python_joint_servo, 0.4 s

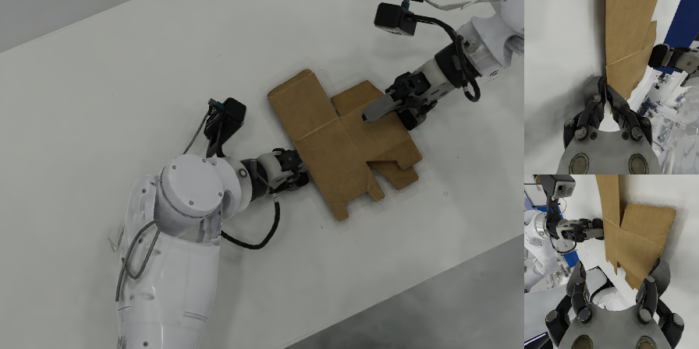R joints -38 -39 22 -57 35 -18 71, 417 -249 63, -2 80 -60, 1 -60 -80, 103. L joints 57 -97 -59 -55 26 10 -60, 414 -122 11, 4 -78 -63, 2 -63 78, 0. Camera 222 36 908, 22 -11 -97, -44 -90 0
right.servo_j([-0.655, -0.687, 0.391, -1.003, 0.608, -0.322, 1.242])
right.gripper.move(0.103)
left.servo_j([0.991, -1.685, -1.032, -0.955, 0.456, 0.167, -1.044])
left.gripper.move(0.000)

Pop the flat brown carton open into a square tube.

right.servo_j([-0.588, -0.596, 0.360, -1.316, 0.471, -0.025, 1.127])
left.servo_j([0.992, -1.685, -1.031, -0.956, 0.458, 0.172, -1.044])
